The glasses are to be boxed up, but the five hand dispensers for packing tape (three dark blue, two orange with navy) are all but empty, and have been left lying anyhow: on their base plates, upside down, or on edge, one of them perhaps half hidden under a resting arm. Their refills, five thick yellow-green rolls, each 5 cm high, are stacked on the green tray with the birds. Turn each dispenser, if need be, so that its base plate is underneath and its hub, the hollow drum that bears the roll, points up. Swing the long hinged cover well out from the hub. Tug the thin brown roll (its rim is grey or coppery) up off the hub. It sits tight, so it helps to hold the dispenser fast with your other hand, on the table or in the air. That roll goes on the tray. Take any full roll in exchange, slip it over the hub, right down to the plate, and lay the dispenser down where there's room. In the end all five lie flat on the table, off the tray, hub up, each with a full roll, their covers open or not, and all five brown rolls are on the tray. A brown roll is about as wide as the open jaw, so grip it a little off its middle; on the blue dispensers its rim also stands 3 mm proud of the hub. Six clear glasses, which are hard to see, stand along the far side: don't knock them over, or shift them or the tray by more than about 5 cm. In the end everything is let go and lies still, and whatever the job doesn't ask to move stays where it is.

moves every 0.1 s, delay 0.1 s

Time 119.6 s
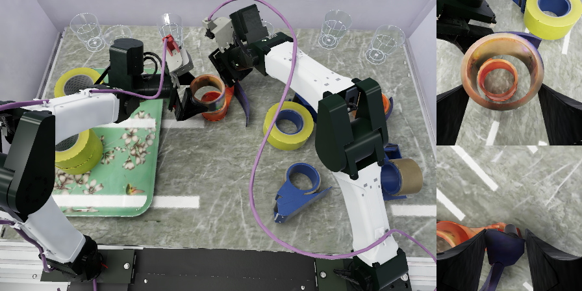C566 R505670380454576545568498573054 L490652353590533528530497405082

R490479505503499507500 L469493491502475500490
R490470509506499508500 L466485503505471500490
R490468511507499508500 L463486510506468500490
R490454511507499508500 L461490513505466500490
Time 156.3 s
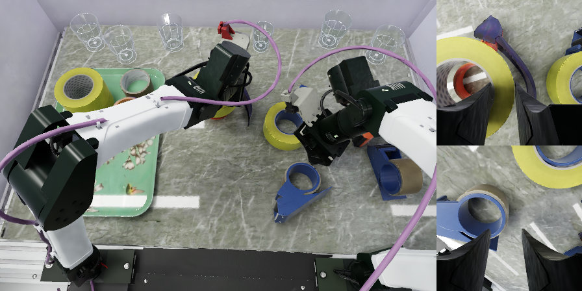C566 R555656314468594514561509578038 L510650357529561573595493468027

L496522494498501503490
L495523494498501503490
L495522494498501503490
L497521496497501503490
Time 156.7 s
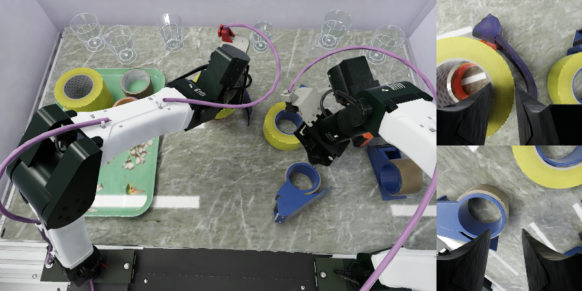C566 R555656314468594514561509578038 L510653358529561573595493468027

L498520498496501503490
L498518498497501503490
L499515500497501503490
L501510502497501503490
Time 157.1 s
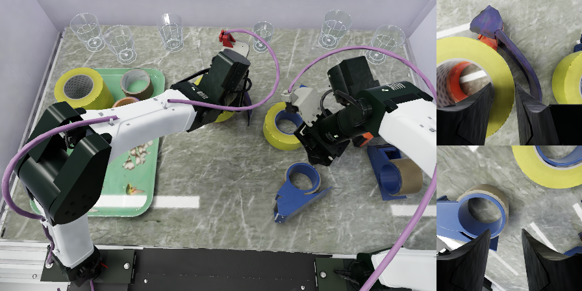C566 R555656314468594514561509578038 L509657358528563572595494468027

L501506502
L501506501498501502490
L500507499497501503490
L499507498497501503490
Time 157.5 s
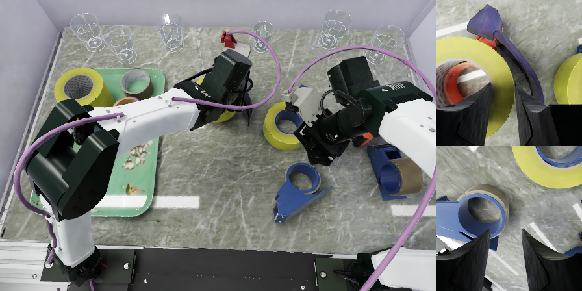C566 R555656314468594514561509578038 L510659359528564571595494469027

L499509498496501504490
L499511498495501504490
L499509498495501504490
L498510497495501504490
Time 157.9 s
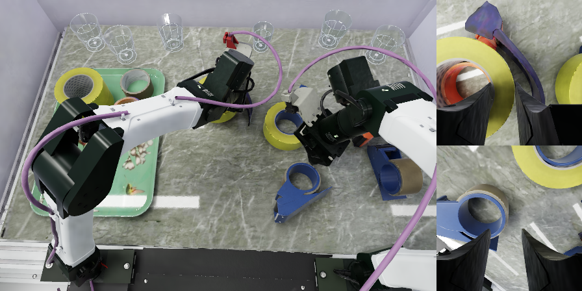C566 R555656314468594514561509578038 L511661359527566570595495469027

L498511497495501504490
L497509496495501503490
L497508496496501503490
L497505495497501503490
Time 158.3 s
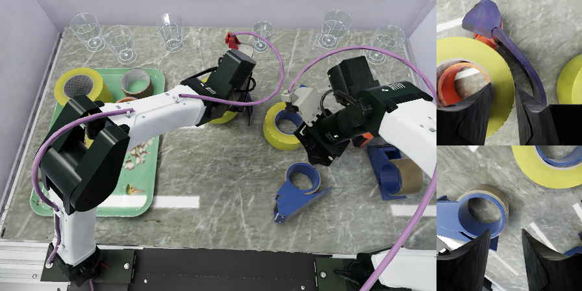C566 R555656314468594514561509578038 L511663360526568568595496468027

L497504496497500502490
L497503496498501502490
L497503496498501502490
L498503496498501502490
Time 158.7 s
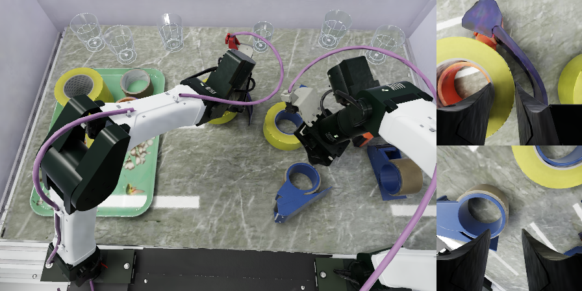C566 R555656314468594514561509578038 L511664359526569568595496468027

L498503497
L498502498
hold
hold
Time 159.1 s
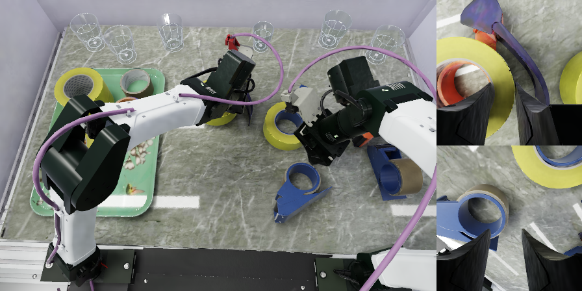C566 R555656314468594514561509578038 L510664359525570567595496468027

hold
R496511503502500500500 L500500500500500501520
R493521507505500500500 L500499500500500501520
R494532504504500500500 L500487500497499499518
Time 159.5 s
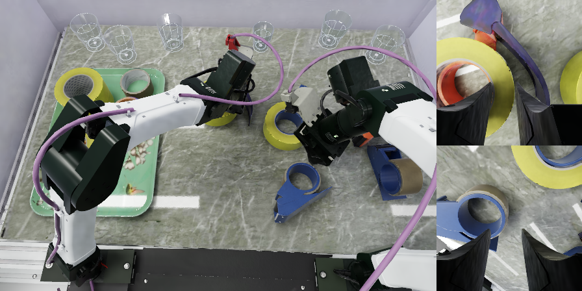C566 R555657314467593515561509578038 L511663359526570567595496468036

R496538500503500500500 L497480496493498497500
R497536496501500499500 L491473488487497494500
R499532493499500499500 L486468480481496490500
R498520496 L481469469477496488500
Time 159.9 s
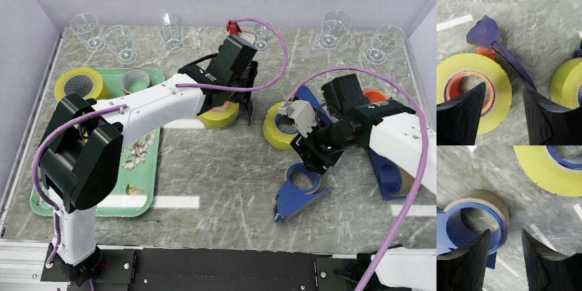C566 R555667312468594514562509578038 L511656362527569567595493468046

R498512499 L479467462475496486500
R497506502 L479469457475496485540
R498504501 L480473453474496485540
R498505499 L481476452473497485530
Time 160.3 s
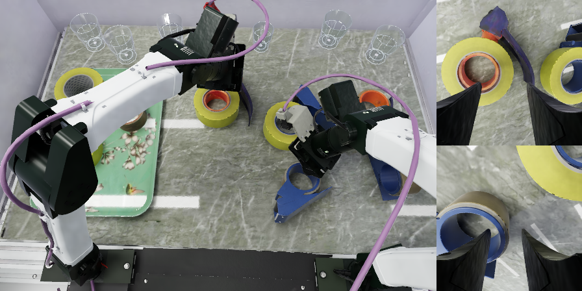C566 R555670312468594514562509578038 L505644358533576557594478475070

R498505498 L481476452472497485500
R499504498500500499462 L482475452472497484500
R499503499500500499462 L482473451472497484500
R500501500500500499475 L482473450473497484500
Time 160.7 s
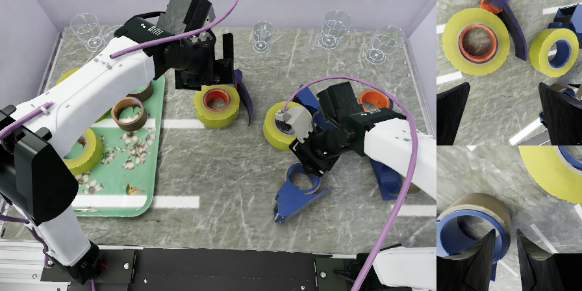C566 R554670311468594514562509578019 L498636351540581543591463485086

R500501500500500499488 L483471449473497483500
R500489500503498499488 L484471449472497483500
R500477501505497499488 L484470449472497483500
R499466501512493498490 L485469450472498483500
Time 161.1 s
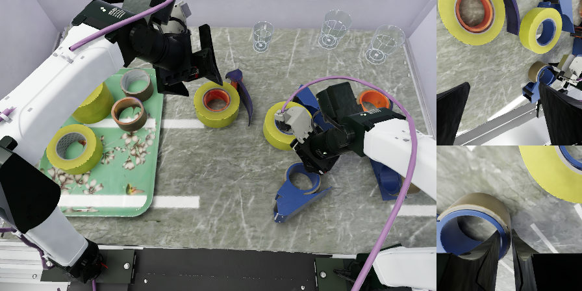C566 R554670311469594515561508578013 L491627343549581531586449497086

R498456502519490497490 L485470448471498483500
R493450504524487498490 L488471448472498483500
R491451503526485497490 L490472448473498483500
R491458501524486496490 L499481453476499486500
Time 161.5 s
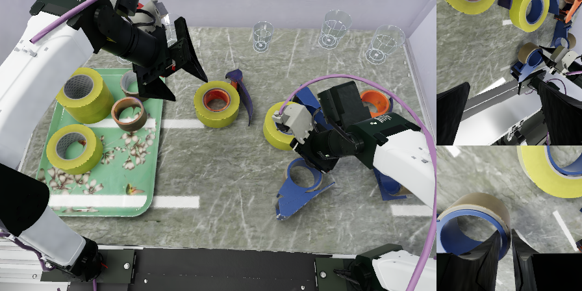C566 R552660312469591528555493583013 L484619336558579519579440510086

R491463500523486495490 L507489458479499488500
R490464502524487495490 L510496466483500491500
R489462504526487495490 L509500472485500493500
R486459507528487496490 L507504475486501495500
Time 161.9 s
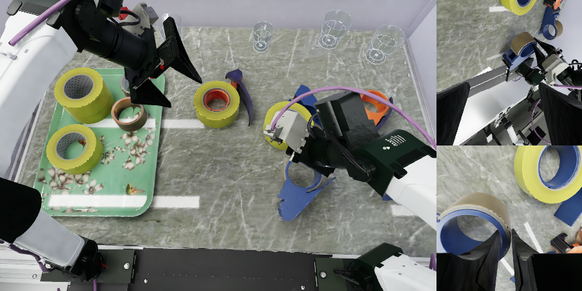C566 R548651311468586541541473587013 L483614331564576513574435516086

R485457510529487497490 L506505477486501496500
R483457512530487498490 L506506477487501496500
R481457513530488498490 L506506477487501497500
R478458512531488498490 L504506480488501497500
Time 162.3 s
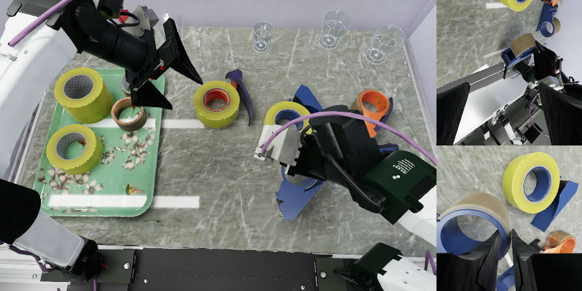C566 R543643310465577554527453584013 L484614329565575511573434519086

R475457512532488498490 L503501486492500498500
R473458513532488499490 L502499492496500498500
R472457514533489500490 L501499496
R470457514533489501490
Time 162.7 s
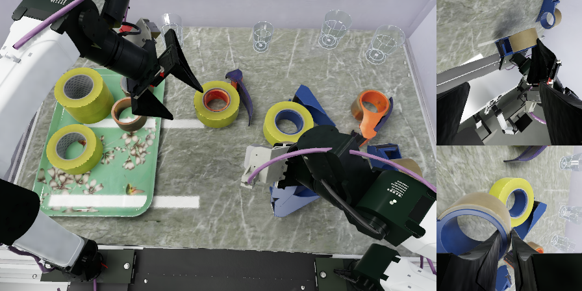C566 R535637310459566563510434575013 L484615325567574504571434525086

R468457514534489502490
R466456513534489503490 L500501502
R465455513534489504490 L500502502
R464455512534489504490 L500502502
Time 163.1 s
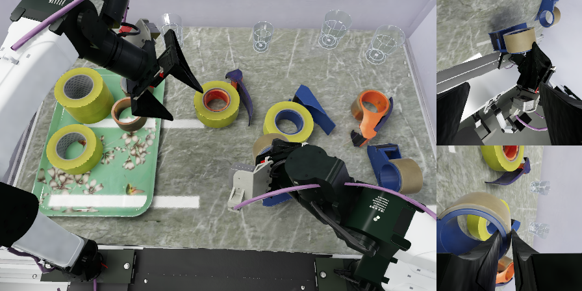C566 R526633311451552570497419558013 L484615325567574504571434525086

R463456512534489504490 L500501502
R463456510534489504490 L500501502
R462455509534489505490 L500501502
R461454508534489506490 L500501502
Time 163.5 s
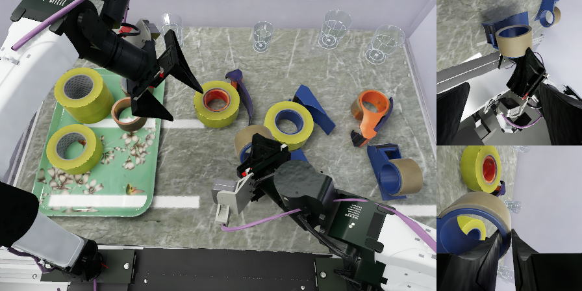C566 R516631313442538572486408537013 L484615324567574504571434526086

R463454507533489506490 L500501502
R472456506528492508490 L500501502
R475456504525491508490 L500501502
R477457501523491509490 L499501502
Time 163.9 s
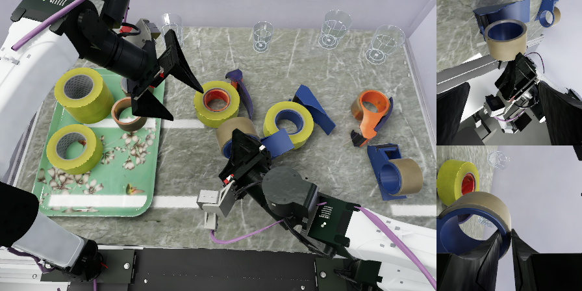C566 R506629314436525572479403515013 L484615325567574504571434525086

R477460500522491508490
R480465500520492508490
R486467499516494508490
R488466499515495508490
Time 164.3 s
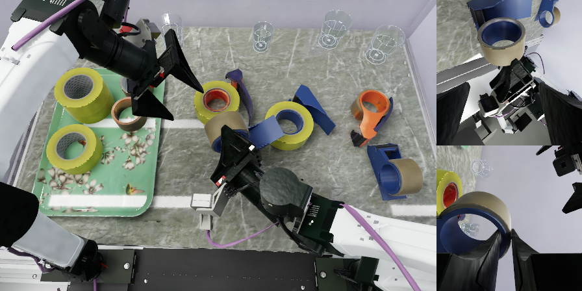C566 R501627315431517570478402501013 L485615325568574504571434525086

R489465499514495509490
R488467499514495508490
R488470499514495507490
R489470499514495507490
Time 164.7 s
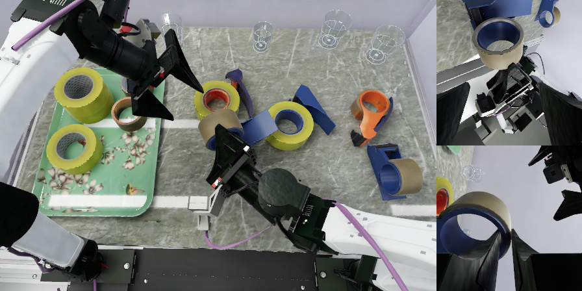C566 R498626315428512568478403494013 L485615325567574504571434525086

R492469499512496508490
R495470499510497508490
R497470500509498508490
R498471500508499508490
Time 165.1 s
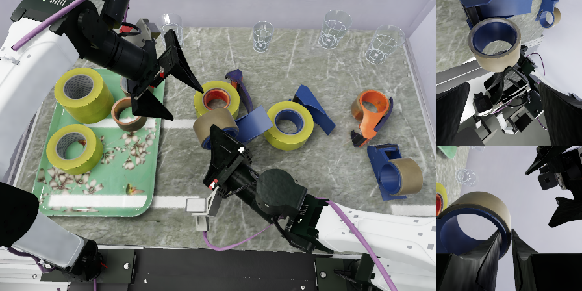C566 R496626315426509566478403489013 L484615325567574504571434525086

R499473501507499507490
R499473501507499507490
R499475501506499507490
R499478500505500506490
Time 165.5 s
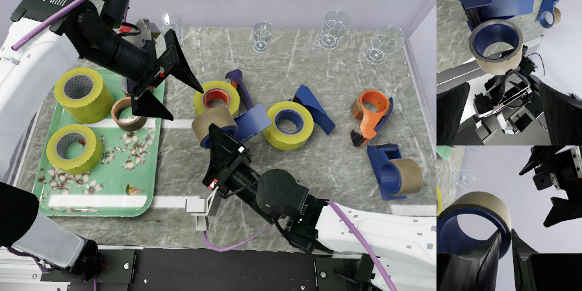C566 R495624315425506566480403486013 L484615325567574504571434525086

R500482500504500505490
R500486500502500504490
R501490501501501503490
R500492501
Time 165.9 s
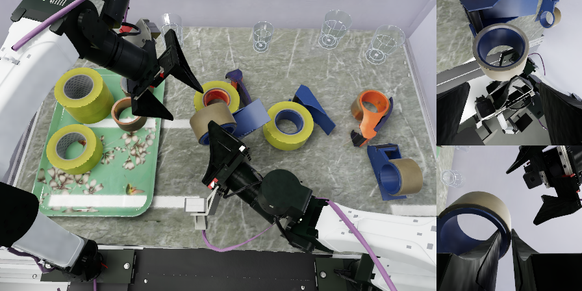C566 R495621314424502565483403483013 L484615325567574504571434525086

R500493500
R500493501
R500494501
R500497501
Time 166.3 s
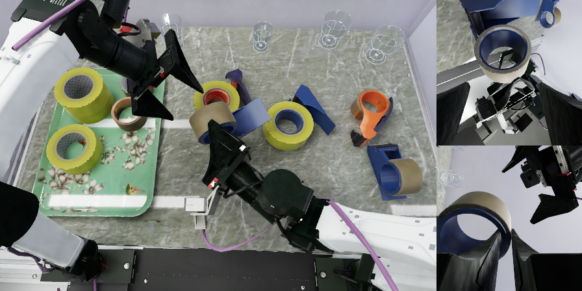C566 R495619314424500565484403482013 L484615325567574504571434525086

hold
R500504500
R500504501
R500504501
R500504501
R500504500
R500504500
R500504501
R500504501
R500503501 L506502501501499500500
R500503500 L512506503501498501500
R500503500 L516510502
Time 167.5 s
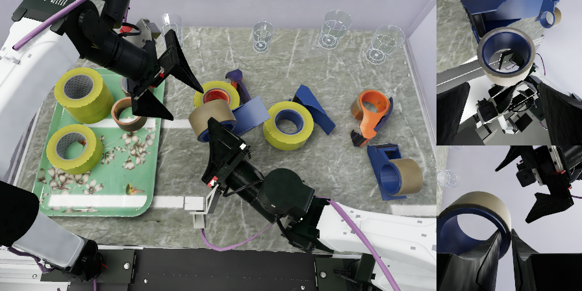C566 R495618315425499566485403481013 L485615325567574504571434525086

R500503500 L519513499
R500503500 L517517497499497501500
R500502500 L515517496498496500500
L510511498499496500500
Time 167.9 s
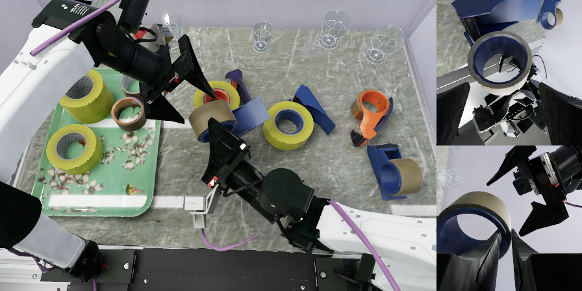C566 R495618315425499566485403482013 L490619324566575504572435523086

L508508498500497499500
L506505497501497499500
L506507495
L506505494
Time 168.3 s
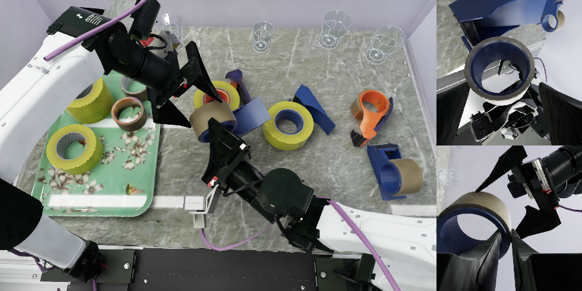C566 R495619315425500566484403482013 L493622324566575504572436525086

L505502493
L503500493501499499500
L503501491
L502500492
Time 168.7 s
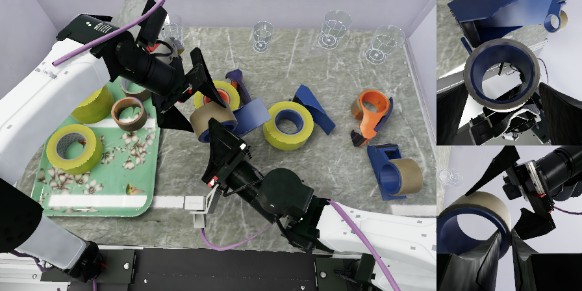C566 R495619315425500566484403482013 L495624323566575503573436525086

L502500492
L500498494
L499497495
L499497495
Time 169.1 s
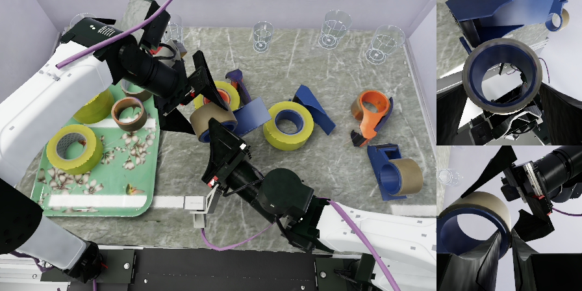C566 R495619315425500566484403482013 L495625322566576502573436525086

L499497495
L499496496
L500497498
hold
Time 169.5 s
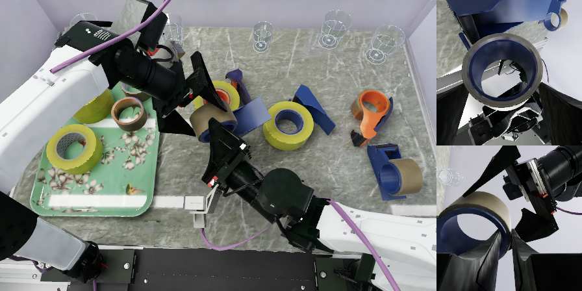C566 R495619315425500566484403482013 L495624321566575504572435525086

L500503500
L500503500
hold
hold
